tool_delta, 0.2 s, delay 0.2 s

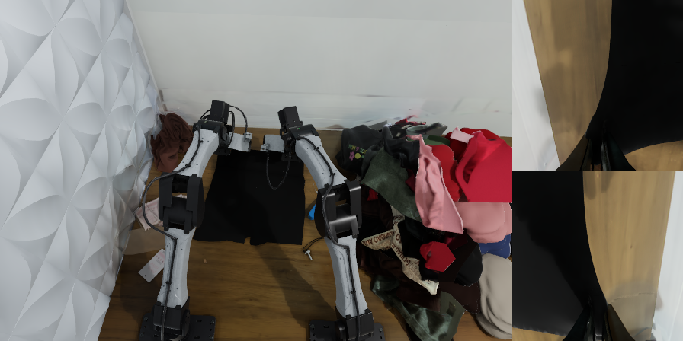R 131 838 669, 7 86 51, 9 -51 85, 9. L -104 840 698, 8 85 52, -11 53 -84, 9. Camera 932, 1 82 57, 100 -1 0

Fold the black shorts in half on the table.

R499513411483501502491 L498485411517500500491
